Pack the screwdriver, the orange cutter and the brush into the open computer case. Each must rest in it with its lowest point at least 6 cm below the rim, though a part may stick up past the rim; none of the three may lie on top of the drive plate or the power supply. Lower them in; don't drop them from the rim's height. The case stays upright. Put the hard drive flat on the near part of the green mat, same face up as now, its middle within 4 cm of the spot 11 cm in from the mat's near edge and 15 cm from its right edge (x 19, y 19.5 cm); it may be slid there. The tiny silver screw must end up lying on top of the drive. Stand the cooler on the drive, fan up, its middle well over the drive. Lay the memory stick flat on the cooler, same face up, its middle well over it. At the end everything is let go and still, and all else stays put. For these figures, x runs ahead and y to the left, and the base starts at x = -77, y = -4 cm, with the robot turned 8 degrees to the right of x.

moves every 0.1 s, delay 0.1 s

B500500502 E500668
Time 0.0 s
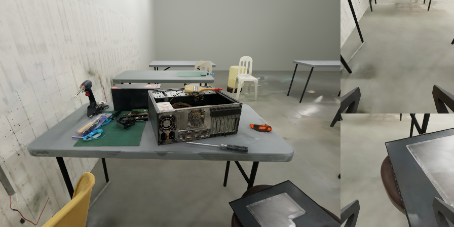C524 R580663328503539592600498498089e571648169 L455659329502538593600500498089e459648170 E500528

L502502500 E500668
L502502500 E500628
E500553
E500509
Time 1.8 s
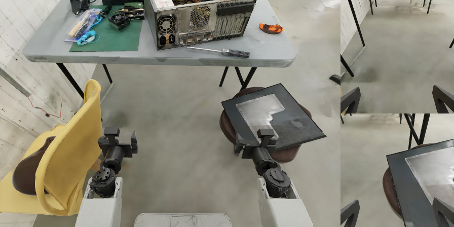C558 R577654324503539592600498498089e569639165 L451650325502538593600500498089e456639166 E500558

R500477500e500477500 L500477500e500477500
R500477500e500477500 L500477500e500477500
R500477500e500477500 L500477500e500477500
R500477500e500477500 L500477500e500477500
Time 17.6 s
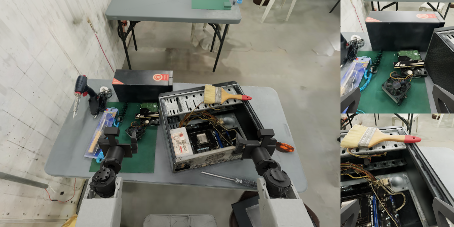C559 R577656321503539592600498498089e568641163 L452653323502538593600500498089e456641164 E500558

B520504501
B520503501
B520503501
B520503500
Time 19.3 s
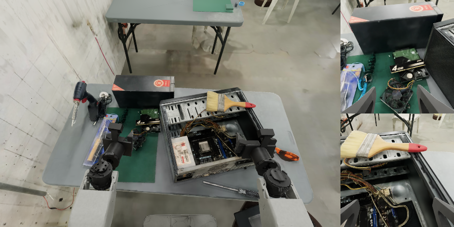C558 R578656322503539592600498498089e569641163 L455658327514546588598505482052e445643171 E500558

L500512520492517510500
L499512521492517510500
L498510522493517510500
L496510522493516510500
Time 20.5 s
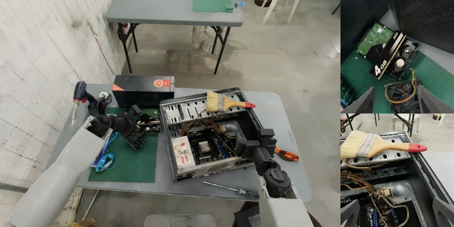C558 R578656322503539592600498498089e569641163 L460677345541580543558513420053e399632220 E500558

L496509528492518510500e492479558
L496510528492519510500e497479560
L496510529492520510500e502480560
L496505524494515508500e503484547
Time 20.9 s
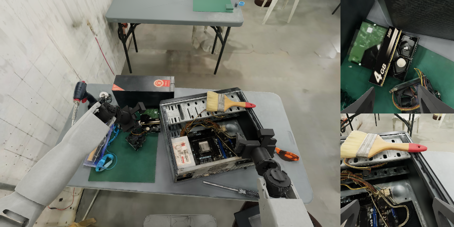C558 R578656322503539592600498498089e569641163 L460682350541587527540510409053e397627235 E500558

L496504524494514508500e506485544
L497501522495512506500e508487538
L498500520497509505500
L502499515498507503500
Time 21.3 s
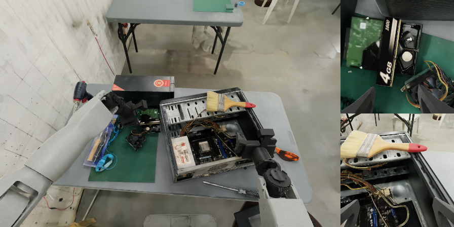C558 R578656322503539592600498498089e569641163 L458686357535593513523505403053e399622249 E500558

L503500510498506502500
L502502507498506502500
L501502508498506503500
L501501509498505503500
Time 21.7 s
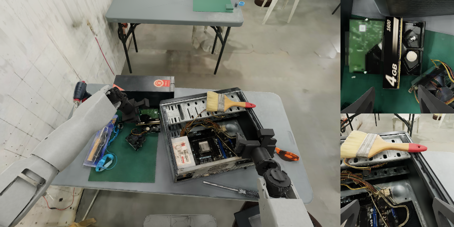C558 R578656322503539592600498498089e569641163 L459688359532594506514502401053e401621256 E500558

L502498509499504501500
L502497506
L500498502
hold
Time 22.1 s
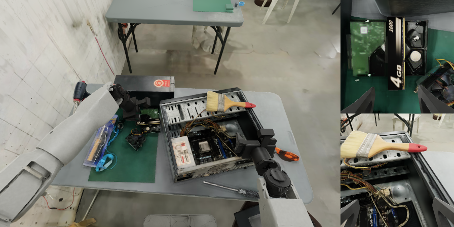C558 R578656322503539592600498498089e569641163 L459688362531595504510501400053e403620260 E500558

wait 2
L501502500
L502505500
L502507500
L503506500499501500500
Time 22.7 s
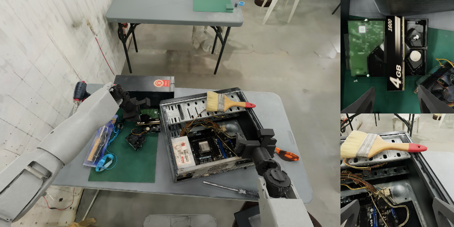C558 R578656322503539592600498498089e569641163 L459690362531595503509500400053e404620260 E500558

L502506501
L502506502
L503505502
L503505502
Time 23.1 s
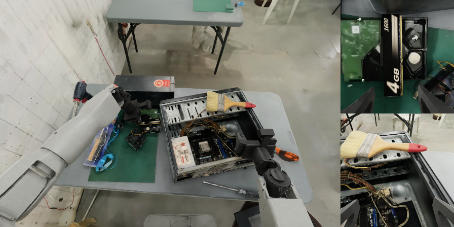C558 R578656322503539592600498498089e569641163 L460693361531595501509498400053e406621260 E500558

L502504502
L502504502501501501500
L502505502
L502506502
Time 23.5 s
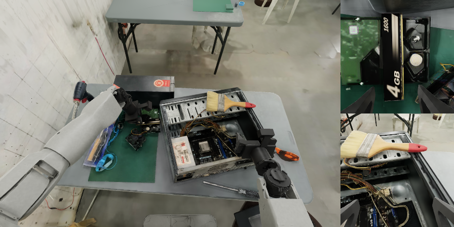C558 R578656322503539592600498498089e569641163 L460696361531595501508499400053e407622261 E500558

L502505502
L501505502
L501503501
L501504501
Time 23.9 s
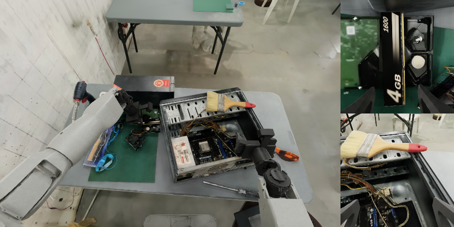C558 R578656322503539592600498498089e569641163 L461698361530595502508499400053e408622261 E500558

L501505501
L501505501
L501505501
L501505501
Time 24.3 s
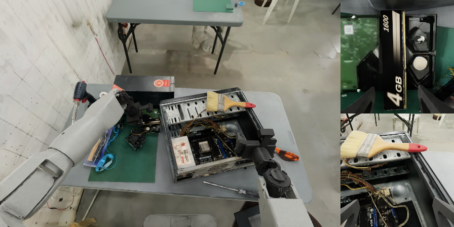C558 R578656322503539592600498498089e569641163 L461700362531595502508499400053e409623261 E500558

L501504500
L501504500
L501505500
L500506500
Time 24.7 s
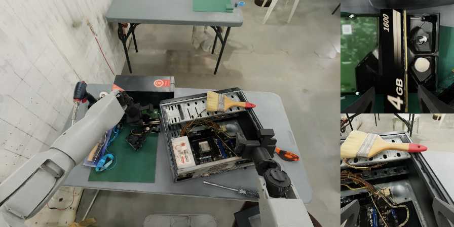C558 R578656322503539592600498498089e569641163 L461702362531595502508500400053e410623261 E500558

L501506500
L501503500500501500470
L501501500500501500470
L501500499499500500482
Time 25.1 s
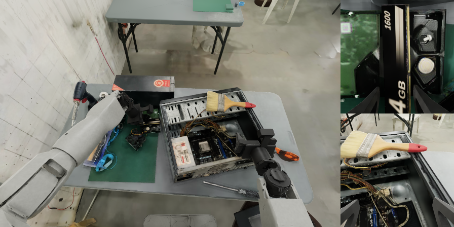C558 R578656322503539592600498498089e569641163 L461704362530595503507500400036e411624262 E500558

L501500499499500500493
L501500499500500500493
L501500499500500500493
hold
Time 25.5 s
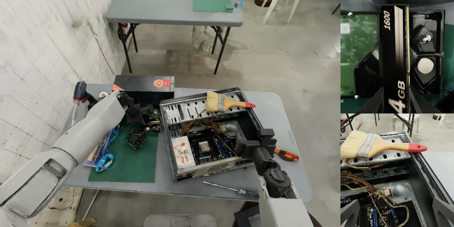C558 R578656322503539592600498498089e569641163 L461704362531595502507500400030e411623262 E500558

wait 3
L499486499
L497472498
L493469497500502500490
L492470498501505499490
L489479497501511500504
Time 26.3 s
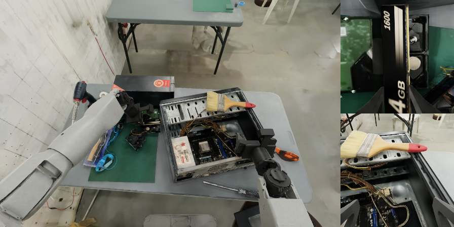C558 R578656322503539592600498498089e569641163 L461698359530595500505498400030e408622261 E500558

L489485494501517500500
L488490493502519500500
L488491492502519500500
L487492491501519500500
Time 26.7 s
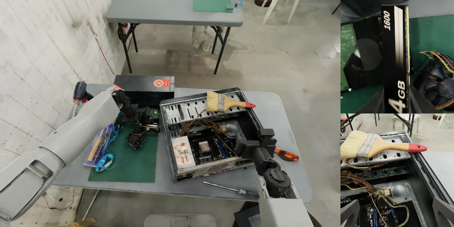C558 R578656322503539592600498498089e569641163 L458695355531595493482499402030e403619260 E500558

L487492491501519500490
L488492492501519500490
L488492492501519500504
L488492492501519500500
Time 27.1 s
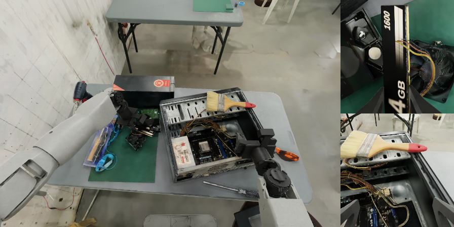C558 R578656322503539592600498498089e569641163 L455695349528595485456499410030e400617260 E500558

L488492491502519500500
L488494493502519501500
L489496494501519501490
L492500498501511500490
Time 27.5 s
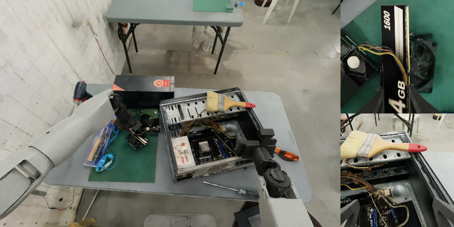C558 R578656322503539592600498498089e569641163 L451696344523595478433499426030e397615260 E500558

L495501502501503500504
L496503502
L498501502
L497501503
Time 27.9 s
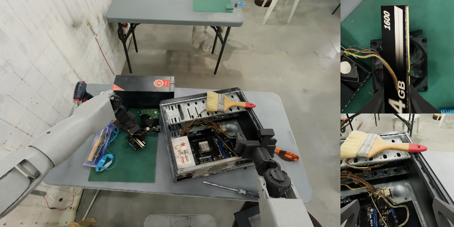C558 R578656322503539592600498498089e569641163 L450697343521595477428499431030e397614260 E500558

L498502503501501500490
L498503504
L500504503501500499504
L500501503
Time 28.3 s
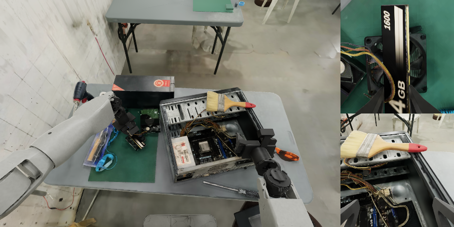C558 R578656322503539592600498498089e569641163 L449699343521595477428499431030e398615260 E500558

L499499503500500500540
L498499502500499500540
L501499504502499499540
L500500500500500500530 B500500500
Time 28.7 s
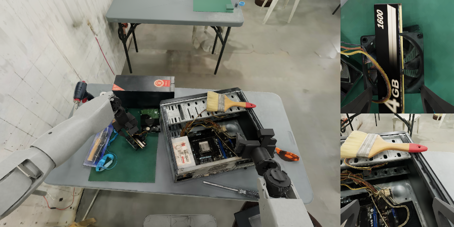C558 R578656322503539592600498498089e569641163 L448700342520595476427498432066e398615260 E500558

L500500500500500500517
L501498500500500500507
L500496503
L499495503
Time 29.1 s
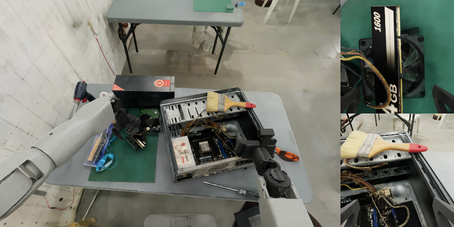C558 R578656322503539592600498498089e569641163 L449701342520595476427498432089e398615260 E500558

L499495504
L504496499498499496500
L508496495495499493500
L507497495496499494500
L505499496496499496500
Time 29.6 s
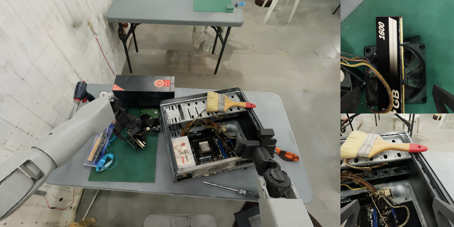C558 R578656322503539592600498498089e569641163 L451700340526593473427500431089e399616260 E500558

L505498496496499495500
L506498497496499495500
L505498497497500496500
L503501498
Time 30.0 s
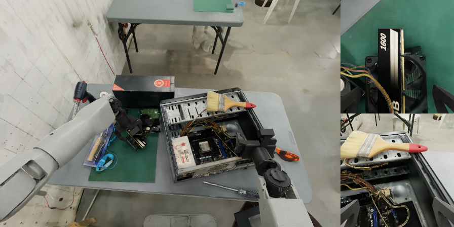C558 R578656322503539592600498498089e569641163 L453701338531589468428500430089e400617260 E500558

L501504500e499496503
L500503501e499495504
L499499503501500500471
L498494507502499499471
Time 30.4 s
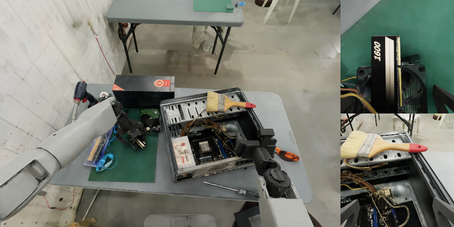C558 R578656322503539592600498498089e569641163 L455704336532588465428499431083e400617260 E500558

L499494506501500500483
L499494504501500500486
L499495504501500500486
L498495504501500500486
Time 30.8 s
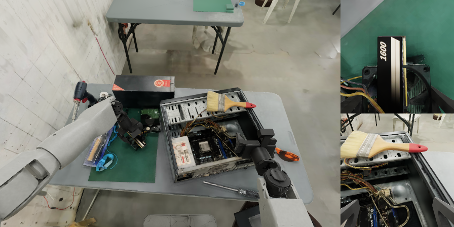C558 R578656322503539592600498498089e569641163 L455704336533588466428500431074e400617260 E500558

L499496504
L500496503
L500497502
hold
